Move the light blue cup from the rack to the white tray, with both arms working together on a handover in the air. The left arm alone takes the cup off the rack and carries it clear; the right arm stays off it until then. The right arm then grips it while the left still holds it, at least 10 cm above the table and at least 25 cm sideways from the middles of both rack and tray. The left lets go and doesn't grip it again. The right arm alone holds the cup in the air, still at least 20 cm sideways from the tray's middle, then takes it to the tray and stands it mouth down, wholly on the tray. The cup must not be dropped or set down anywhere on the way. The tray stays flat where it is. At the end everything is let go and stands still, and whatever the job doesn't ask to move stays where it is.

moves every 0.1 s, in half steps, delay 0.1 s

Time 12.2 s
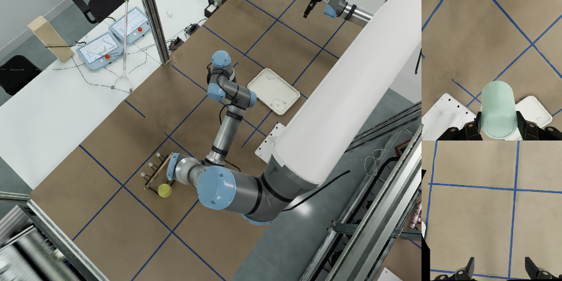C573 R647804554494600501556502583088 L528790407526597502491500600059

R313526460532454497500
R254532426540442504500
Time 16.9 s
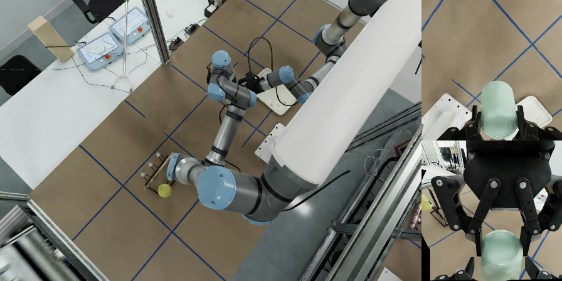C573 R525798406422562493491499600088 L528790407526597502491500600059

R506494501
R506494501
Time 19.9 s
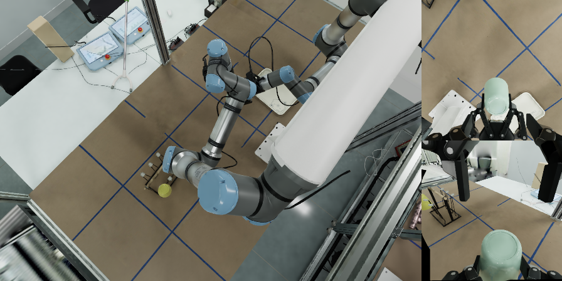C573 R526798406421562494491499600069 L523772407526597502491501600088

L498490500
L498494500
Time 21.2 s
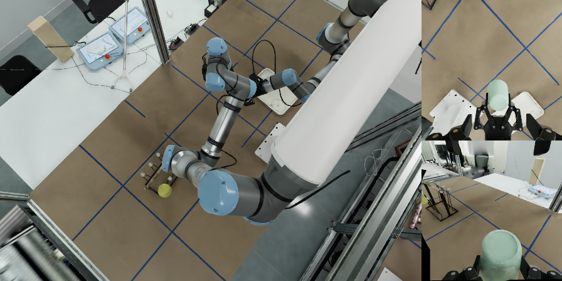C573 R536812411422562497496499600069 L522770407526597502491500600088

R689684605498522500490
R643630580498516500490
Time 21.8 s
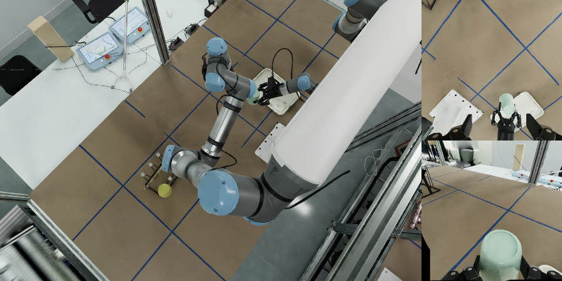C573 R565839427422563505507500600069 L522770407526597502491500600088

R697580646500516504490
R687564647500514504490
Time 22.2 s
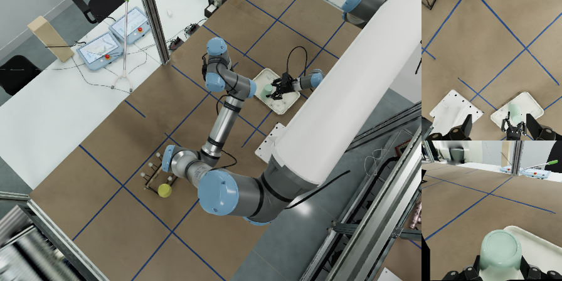C573 R588850444422562510513501599069 L522770407526597502491500600088

R561512554
R532506527
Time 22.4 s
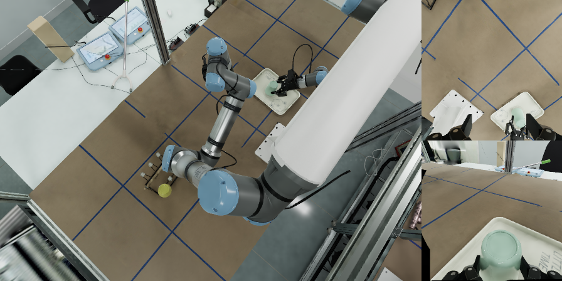C573 R597852451422561512516500599069 L522770407526597502491500600088

R515502513
R507502507
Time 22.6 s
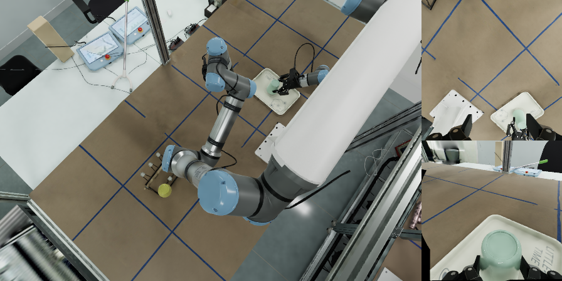C573 R598852452422561513516500599069 L522770407526597502491500600088

R504502504
hold
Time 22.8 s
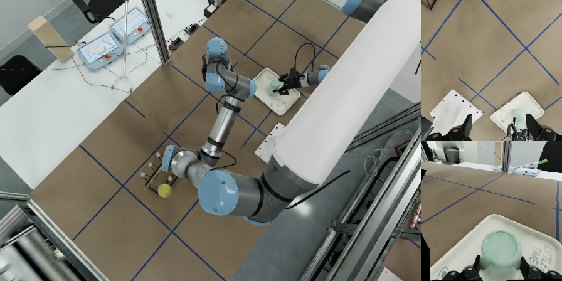C573 R599852452422561513516500599069 L522770407526597502491500600088

hold
hold
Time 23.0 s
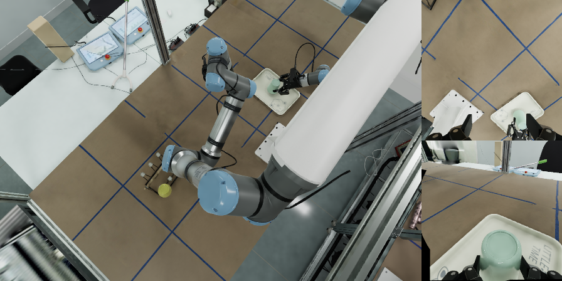C573 R599852453422561513516500599069 L522770407526597502491500600088

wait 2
R498500498
R498502498
R498504498
R498506498
R498508498
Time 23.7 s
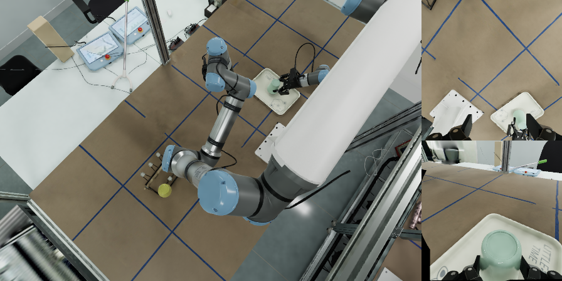C573 R599853453422561513516500599069 L522770407526597502491500600088

R500508500
R500508500
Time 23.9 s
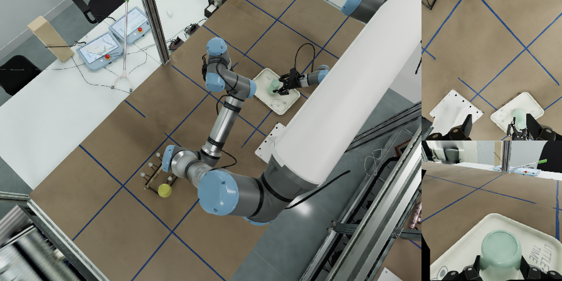C573 R599853453422561513516500599069 L522770407526597502491500600088

R500508500
R500508500
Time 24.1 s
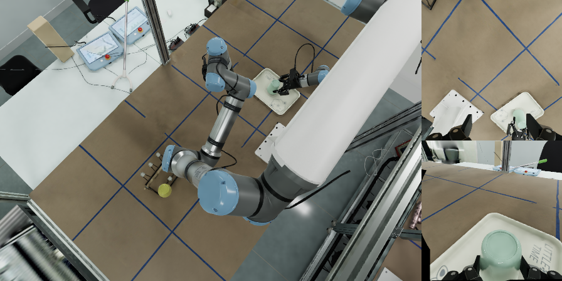C573 R599854453422561513516500599069 L522770407526597502491500600088

R500508500
R498508500
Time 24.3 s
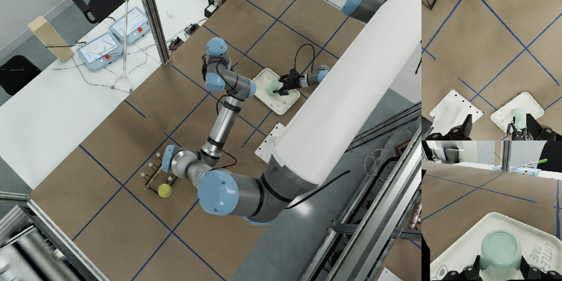C573 R599854453422561513516500599069 L522770407526597502491500600088

R498508500
R498508500
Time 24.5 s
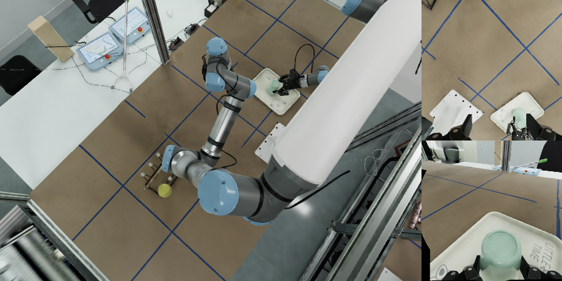C573 R599855453422561513516500599069 L522770407526597502491500600088

R500508502
R500508502
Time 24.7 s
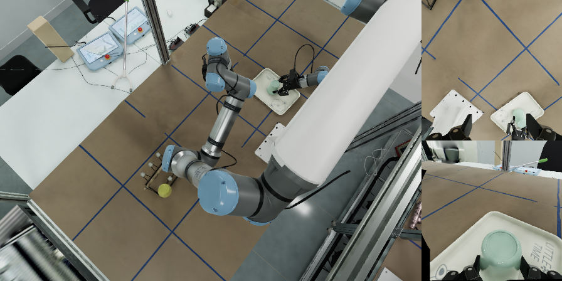C573 R599855452422561513516500599069 L522770407526597502491500600088

R500508502
R500508500
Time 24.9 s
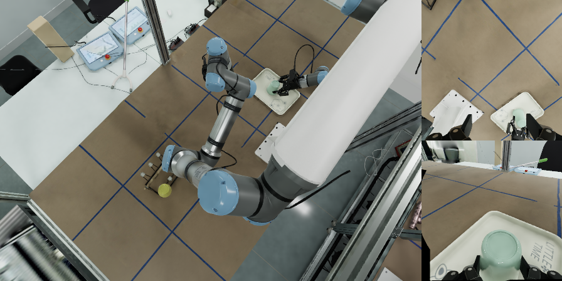C573 R599856453422561513516500599069 L522770407526597502491500600088

R500500500
hold
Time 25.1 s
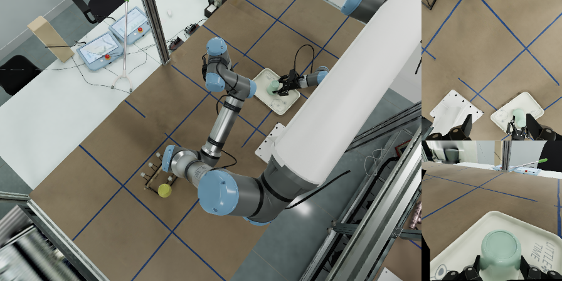C573 R599856453422561513516500599069 L522770407526597502491500600088

hold
R502496500
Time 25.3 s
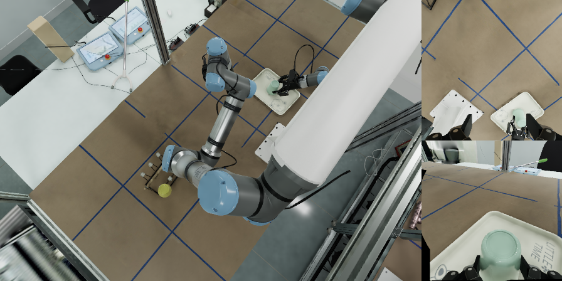C573 R599856453422561513516500599069 L522770407526597502491500600088

R504494500
R504492502
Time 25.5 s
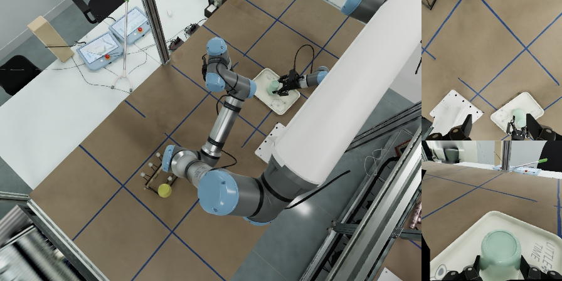C573 R599856453422561513516500599069 L522770407526597502491500600088

R502494500
R502494500
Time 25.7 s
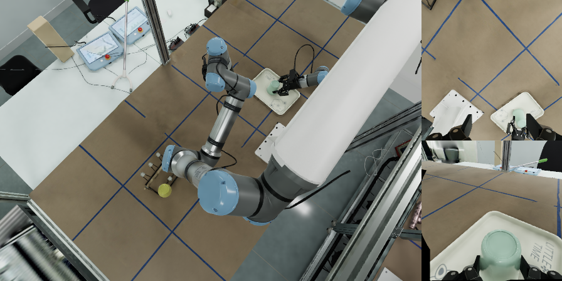C573 R599855453422561513516500599069 L522770407526597502491500600088

R502496500500500500519
R502498500500500500519
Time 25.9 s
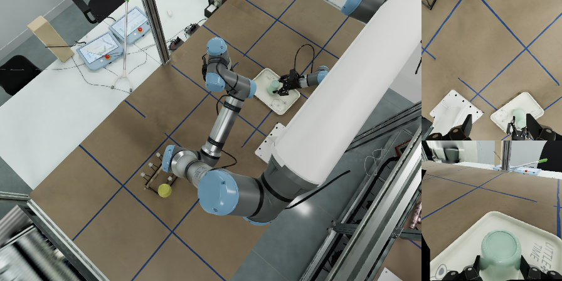C573 R599855453422561513516500599069 L522770407526597502491500600088

R502498500500500500519
R502498500500500500519
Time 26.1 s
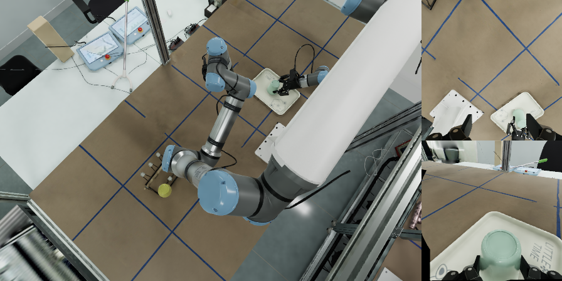C573 R599855453422561513516500599069 L522770407526597502491500600088

R514488497500500500519
R526478497500500500505
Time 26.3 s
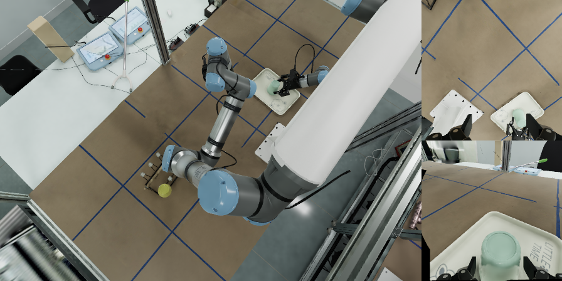C573 R599855453422561513516500599085 L522770407526597502491500600088

R559454492
R586434486
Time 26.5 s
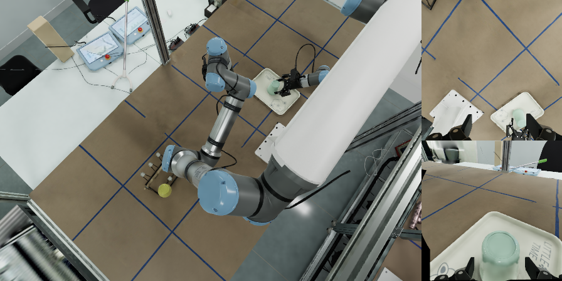C573 R601853452422561513516500599088 L522770407526597502491500600088

R602420484
R610414482
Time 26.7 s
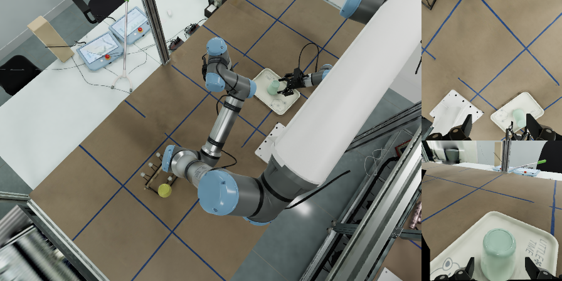C573 R605850452422561513516500599088 L522770407526597502491500600088

R584432486
R557454491
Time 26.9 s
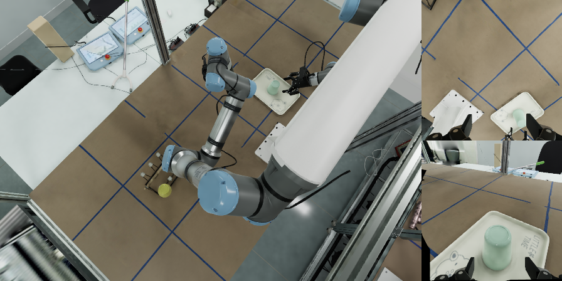C573 R612845451422561513516500599088 L522770407526597502491500600088

R531474495
R514488497
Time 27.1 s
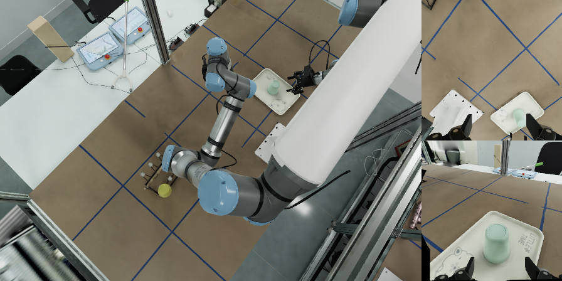C573 R616841450422561513516500599088 L522770407526597502491500600088

R506494499
hold
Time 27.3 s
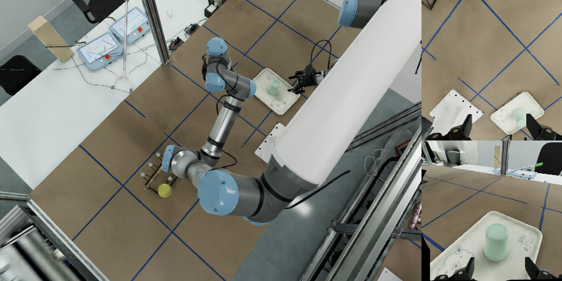C573 R617840450422561513516500599088 L522770407526597502491500600088

hold
hold
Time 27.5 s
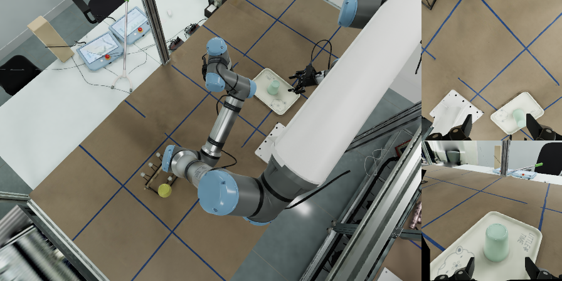C573 R618840450422561513516500599088 L522770407526597502491500600088

hold
hold
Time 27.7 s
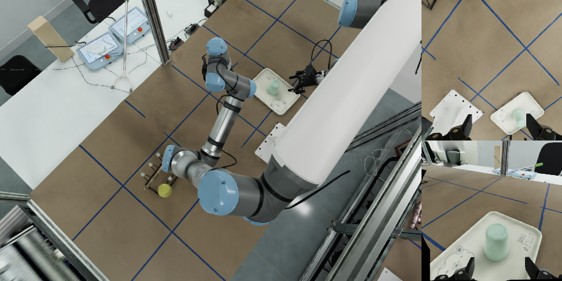C573 R618840450422561513516500599088 L522770407526597502491500600088

hold
hold
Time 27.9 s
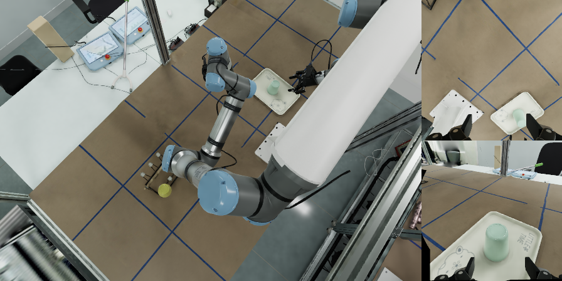C573 R618840450422561513516500599088 L522770407526597502491500600088

hold
hold
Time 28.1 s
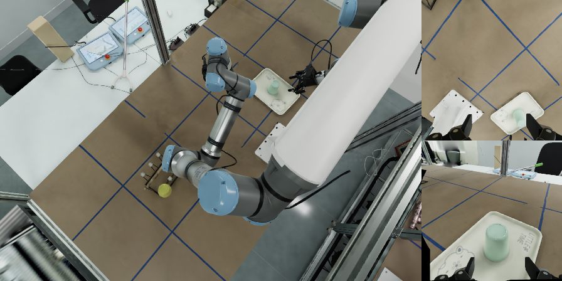C573 R618840450422561513516500599088 L522770407526597502491500600088

hold
hold
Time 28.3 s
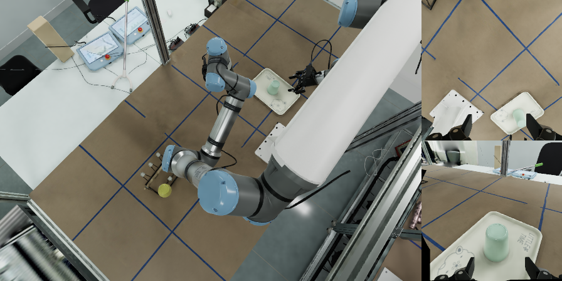C573 R618840450422561513516500599088 L522770407526597502491500600088

hold
hold
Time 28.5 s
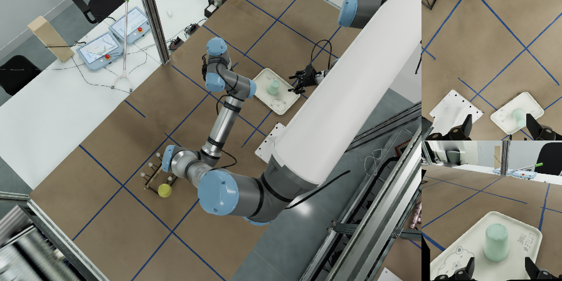C573 R618840450422561513516500599088 L522770407526597502491500600088

hold
hold
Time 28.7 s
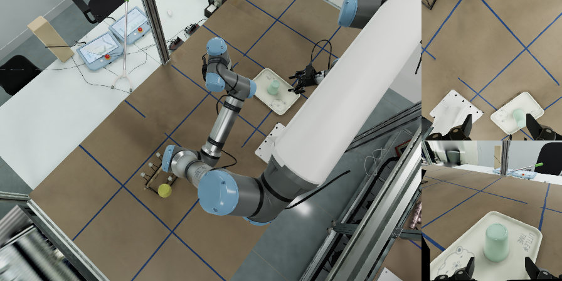C573 R618840450422561513516500599088 L522770407526597502491500600088

done
